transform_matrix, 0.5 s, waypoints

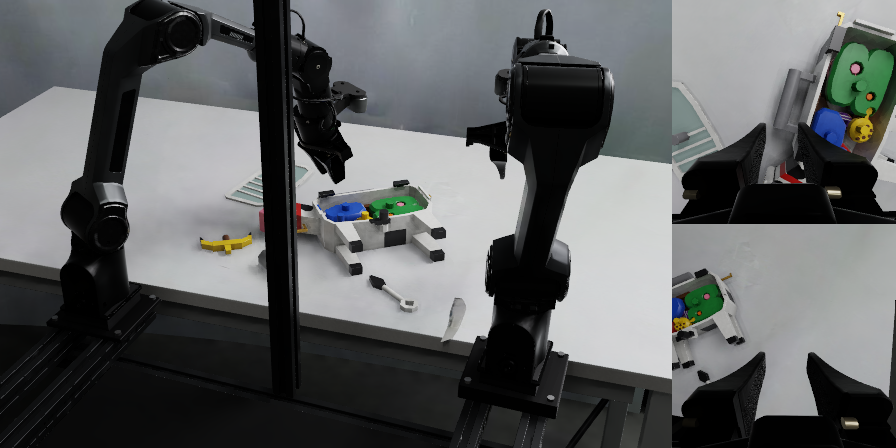R 247 -263 183, 47 6 -88, 13 -99 0, 44. L 361 56 90, 24 -21 -95, -66 -75 0, 33. Camera -943 -322 740, 84 24 -49, 27 -96 0
right matrix: 0.875 0.127 0.467 0.247 0.112 -0.992 0.060 -0.263 0.471 -0.001 -0.882 0.183; gripper: 0.044
left matrix: 0.709 -0.661 0.245 0.361 -0.627 -0.750 -0.209 0.056 0.322 -0.005 -0.947 0.090; gripper: 0.033

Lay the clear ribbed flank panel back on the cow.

right matrix: 0.875 0.127 0.467 0.247 0.112 -0.992 0.061 -0.263 0.471 -0.001 -0.882 0.183; gripper: 0.043
left matrix: 0.954 -0.234 0.187 0.438 -0.229 -0.972 -0.048 0.202 0.193 0.003 -0.981 0.059; gripper: 0.034
